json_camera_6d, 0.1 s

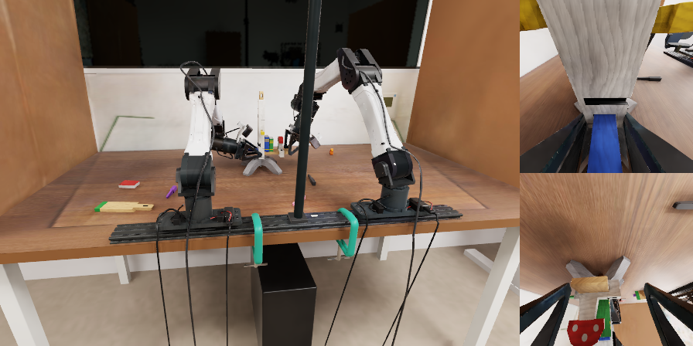R 113 -93 1070, -44 86 25, 8 31 -95, 97. L -7 -79 1081, 96 21 20, 12 35 -93, 44. Camera 378, 0 -93 -36
{"right": {"position": [0.113, -0.093, 1.070], "rotation": [0.893, 0.400, 0.204, 0.077, 0.310, -0.948], "gripper": 0.097}, "left": {"position": [-0.007, -0.079, 1.081], "rotation": [0.265, -0.914, -0.308, 0.122, 0.348, -0.930], "gripper": 0.044}}

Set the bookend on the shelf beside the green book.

{"right": {"position": [0.129, -0.123, 1.068], "rotation": [0.820, 0.457, 0.345, 0.150, 0.410, -0.900], "gripper": 0.091}, "left": {"position": [-0.008, -0.081, 1.084], "rotation": [0.273, -0.906, -0.323, 0.124, 0.366, -0.922], "gripper": 0.032}}
